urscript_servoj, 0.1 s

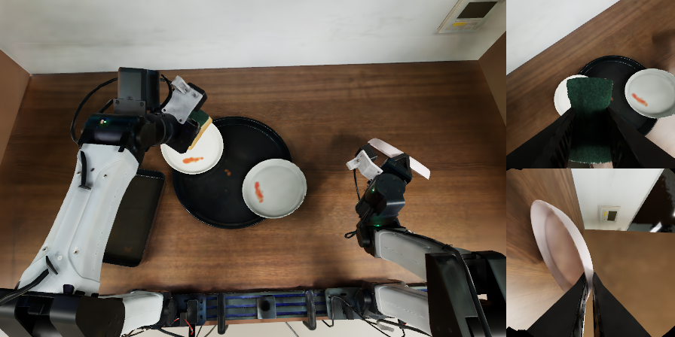R joints 1 84 14 59 43 -85, 332 -357 154, 73 -67 -13, 11 -6 99, 9. L joints -8 89 83 -50 12 26, 395 162 236, 51 -28 -82, -56 -82 -7, 40. Camera 69 27 791, 37 -1 -93, -4 -100 0
servoj([0.0144, 1.4643, 0.2471, 1.0349, 0.7557, -1.4808]) # right
rq_move(230) # right
servoj([-0.1328, 1.5578, 1.4540, -0.8692, 0.2141, 0.4505]) # left
rq_move(146) # left

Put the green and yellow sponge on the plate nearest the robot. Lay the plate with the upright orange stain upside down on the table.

servoj([0.1078, 1.3259, 0.2300, 0.7040, 0.8419, -1.2812]) # right
rq_move(217) # right
rq_move(154) # left
